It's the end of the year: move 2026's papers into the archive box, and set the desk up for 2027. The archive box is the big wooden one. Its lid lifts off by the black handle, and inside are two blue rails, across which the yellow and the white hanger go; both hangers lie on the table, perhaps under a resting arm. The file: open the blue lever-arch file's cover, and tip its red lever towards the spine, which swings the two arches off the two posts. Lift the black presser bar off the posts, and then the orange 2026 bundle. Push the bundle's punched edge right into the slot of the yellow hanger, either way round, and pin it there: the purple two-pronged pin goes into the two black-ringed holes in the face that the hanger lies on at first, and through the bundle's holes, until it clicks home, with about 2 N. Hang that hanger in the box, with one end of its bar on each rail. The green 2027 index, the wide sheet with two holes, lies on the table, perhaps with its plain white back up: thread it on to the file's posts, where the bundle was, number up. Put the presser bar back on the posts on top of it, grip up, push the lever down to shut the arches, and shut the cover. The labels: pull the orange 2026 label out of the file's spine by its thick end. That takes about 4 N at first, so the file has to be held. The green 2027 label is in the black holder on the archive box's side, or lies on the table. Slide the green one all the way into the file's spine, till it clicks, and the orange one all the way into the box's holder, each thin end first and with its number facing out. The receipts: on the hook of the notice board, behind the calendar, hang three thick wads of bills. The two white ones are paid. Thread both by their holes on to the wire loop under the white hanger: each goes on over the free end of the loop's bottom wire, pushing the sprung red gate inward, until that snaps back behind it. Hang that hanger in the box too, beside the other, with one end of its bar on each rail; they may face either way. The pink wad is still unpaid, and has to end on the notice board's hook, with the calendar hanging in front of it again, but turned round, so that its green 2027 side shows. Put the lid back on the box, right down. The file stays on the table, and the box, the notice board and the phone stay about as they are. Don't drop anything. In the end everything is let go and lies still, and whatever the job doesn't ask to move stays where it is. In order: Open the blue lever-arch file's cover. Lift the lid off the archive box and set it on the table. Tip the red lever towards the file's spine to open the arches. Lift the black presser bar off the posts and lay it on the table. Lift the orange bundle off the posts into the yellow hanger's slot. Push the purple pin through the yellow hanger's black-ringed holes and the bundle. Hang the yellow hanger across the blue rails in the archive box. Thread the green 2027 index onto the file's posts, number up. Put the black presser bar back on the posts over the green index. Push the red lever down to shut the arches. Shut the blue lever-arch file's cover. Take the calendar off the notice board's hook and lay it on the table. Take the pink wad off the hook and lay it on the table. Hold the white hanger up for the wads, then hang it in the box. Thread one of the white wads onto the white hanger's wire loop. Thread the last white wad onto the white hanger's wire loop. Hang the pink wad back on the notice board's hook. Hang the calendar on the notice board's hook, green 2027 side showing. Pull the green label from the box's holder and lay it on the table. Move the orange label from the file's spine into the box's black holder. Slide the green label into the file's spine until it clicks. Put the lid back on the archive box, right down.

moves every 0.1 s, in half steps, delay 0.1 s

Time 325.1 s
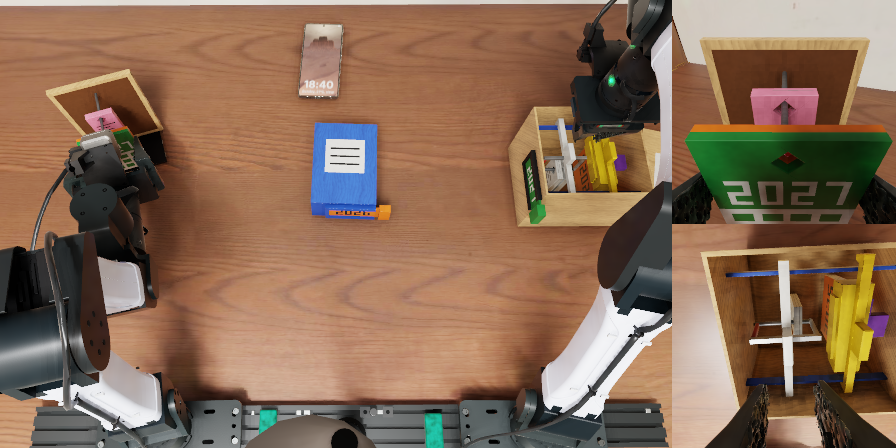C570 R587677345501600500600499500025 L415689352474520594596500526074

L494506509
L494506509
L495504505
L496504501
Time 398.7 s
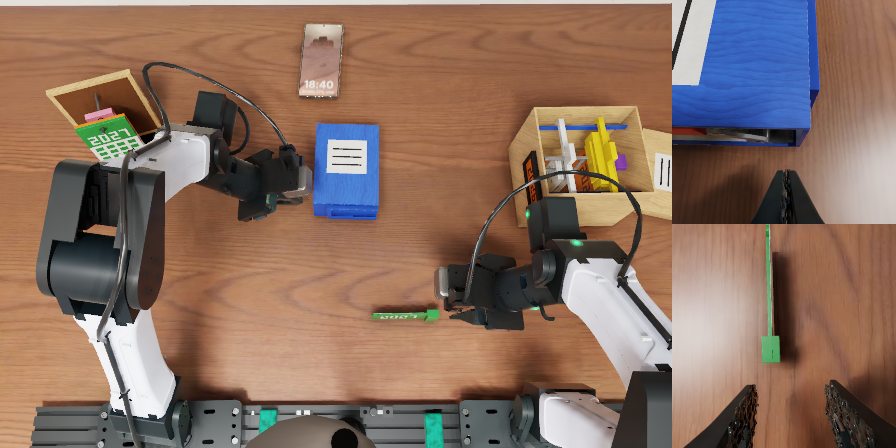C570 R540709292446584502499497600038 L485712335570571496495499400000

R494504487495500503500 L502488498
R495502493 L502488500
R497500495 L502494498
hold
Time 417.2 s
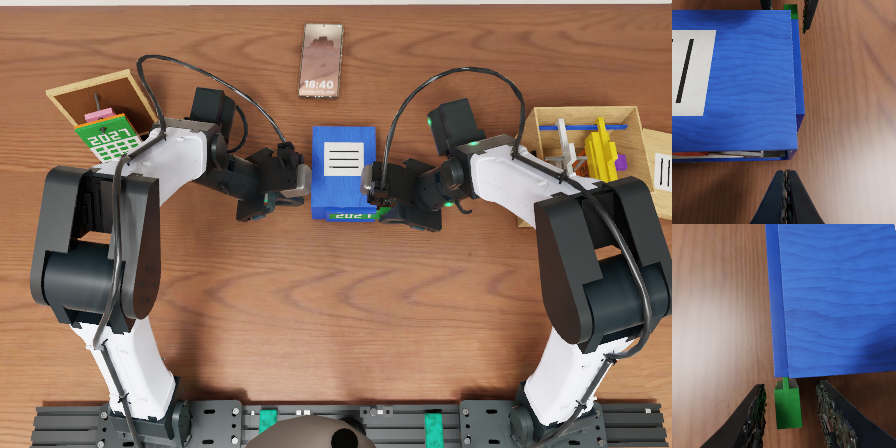C570 R516714332444583504505499600028 L485707332572569492493496400000

R502502498 L470478521510498504500
L476476524512498504500
L481478527513500504500
L485478528513500504500
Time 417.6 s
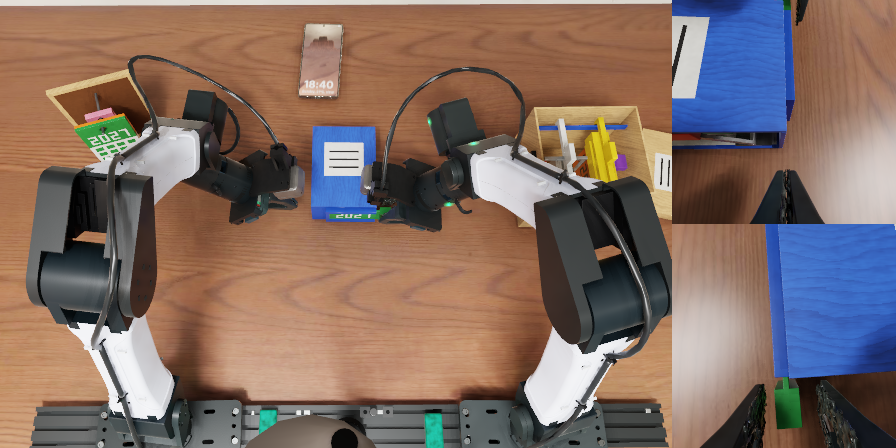C570 R516714332444583504505499600028 L483707331572569491493494400000

L485478530513498504500
L485480528513498504500
L485480528513498504500
L486484522512498504500
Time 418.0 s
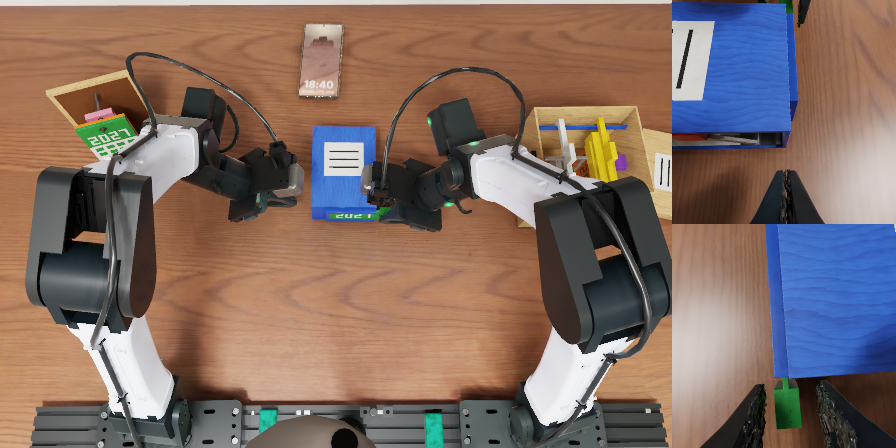C570 R516714332444583504505499600028 L483706332572569492493496400000

L489492514507498505500
L493500507
L495504503
L498502502
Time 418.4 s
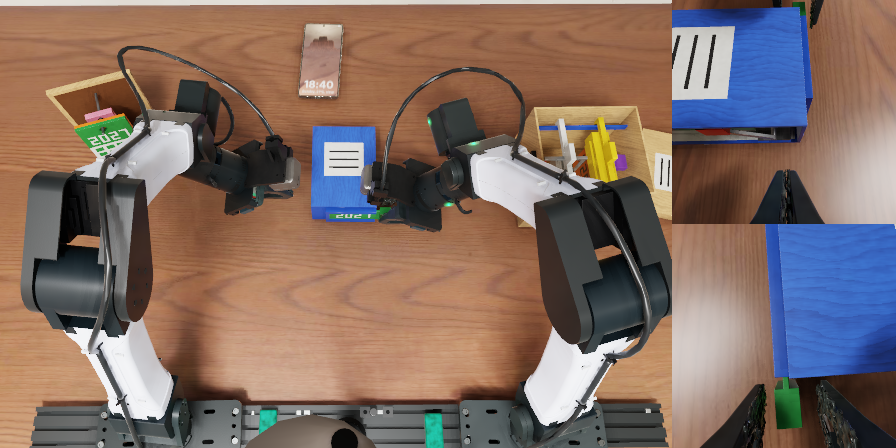C570 R516714332444583504505499600028 L482704335571570495493500400000

hold
hold
hold
R512480502502500500500 L490504488495490503540
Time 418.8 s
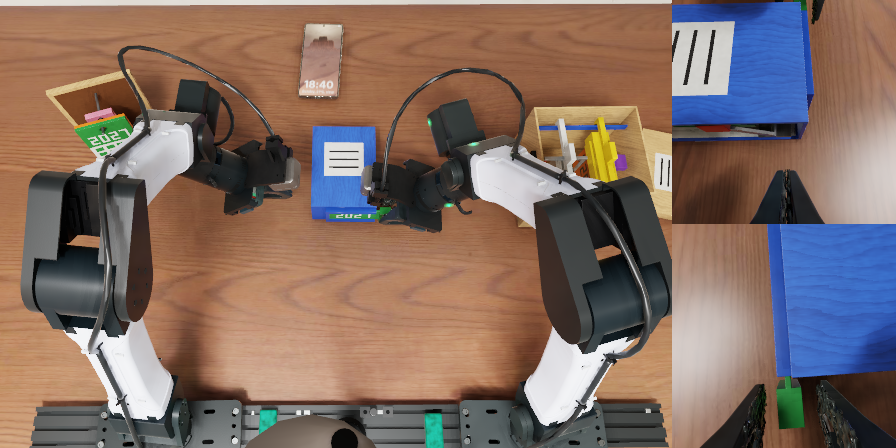C570 R516714331444583503505499600028 L481704335570571495493500400000

R521458506506500503500 L478510476491480507540
R519452507506500503500 L465500464487466508540
R510446512511498506500 L460492459483456507521
R512426512511496506500 L458482461483450505512
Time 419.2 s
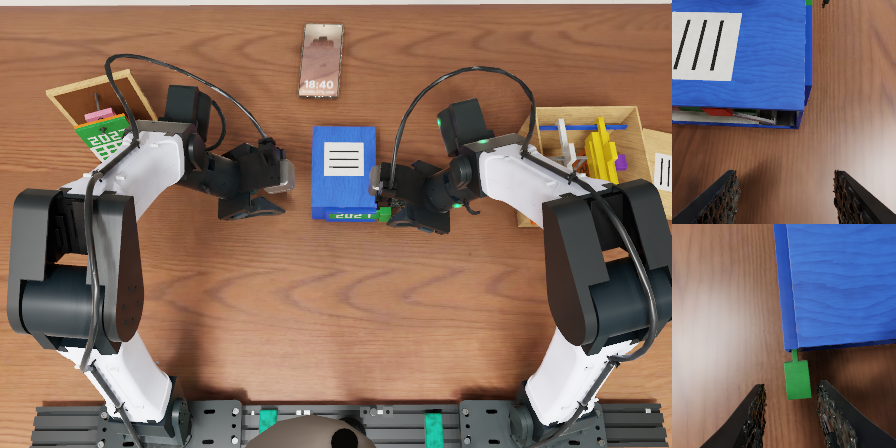C570 R519713330445583502506502600028 L478702333569572503503501400053

R522406512511496506500 L458478463483446503500
R517414521515498507500 L471496467483460503500
R523412532518506503506 L477502470482466501500
R539414525511514498506 L476508472482466501500
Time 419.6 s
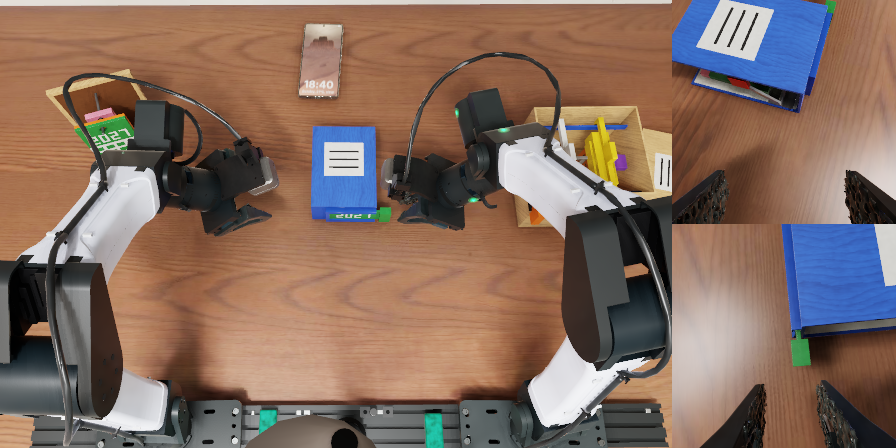C570 R523705329444583501507503600029 L472695330566574517525501403060

R555406525507522495500 L471502469484464501500
R541422531513518496500 L480504476486472502500
R548430530511522494500 L478506474486472502500
R562436520505526493500 L475510467482468501500
